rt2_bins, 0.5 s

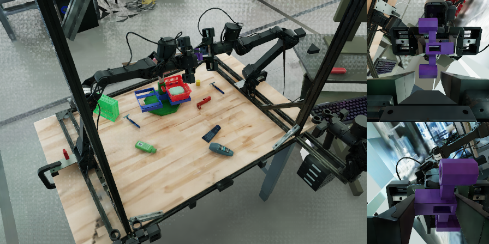R 49 -136 349, -5 98 18, -48 13 -87, 38. L 8 -120 355, 4 -98 -18, 48 -14 87, 39. Camera -791 462 1036, 57 -36 -74, -53 -85 0

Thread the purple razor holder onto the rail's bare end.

0 128 128 128 128 127 128 255 127 144 130 128 128 128 126
